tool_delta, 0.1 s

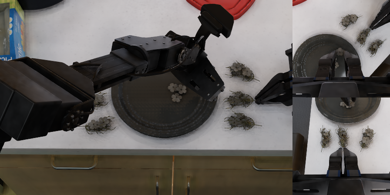R 204 834 450, -74 67 4, 6 1 100, 3. L 80 794 480, 34 89 31, 62 3 -78, 18. Camera 852, -3 88 48, 100 4 0

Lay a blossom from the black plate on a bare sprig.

R500500500500500500497 L531530501501504498493
